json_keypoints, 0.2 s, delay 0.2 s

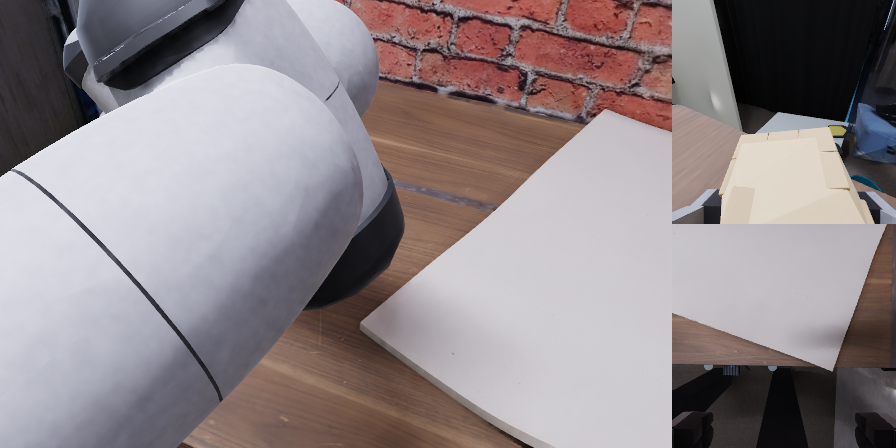R 326 -248 301, -2 -3 -100, 1 -100 3, 78. L 559 657 40, -37 73 -57, 89 45 0, 60. Camera 73 54 546, 69 30 -66, 40 -92 0
{"right": {"points": [328.8, -245.2, 420.5, 325.5, -199.6, 299.3, 326.4, -297.0, 301.8]}, "left": {"points": [603.0, 568.7, 109.0, 594.0, 674.6, 40.6, 523.1, 638.5, 40.3]}}

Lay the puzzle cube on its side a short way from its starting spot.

{"left": {"points": [603.5, 567.7, 108.9, 602.8, 677.8, 40.4, 515.5, 633.6, 40.2]}}
